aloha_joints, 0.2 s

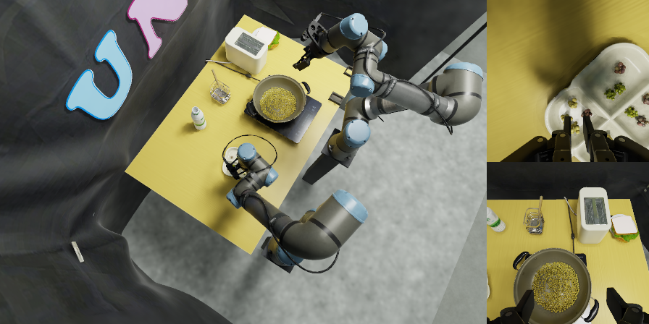R joints -73 -55 -111 -78 83 15, 379 -363 414, 47 0 -88, 1 -100 0, 87. L joints -104 -93 -131 -47 89 -81, 355 76 51, 0 0 -100, 92 -39 1, 18. Camera 196 374 1440, 13 -22 -97, -85 -53 1
[-1.811, -1.625, -2.293, -0.812, 1.547, -1.415, 0.20, -1.267, -0.956, -1.946, -1.354, 1.446, 0.263, 1.00]

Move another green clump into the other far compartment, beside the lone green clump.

[-1.794, -1.680, -2.227, -0.831, 1.558, -0.934, 0.21, -1.267, -0.956, -1.946, -1.354, 1.446, 0.263, 1.00]
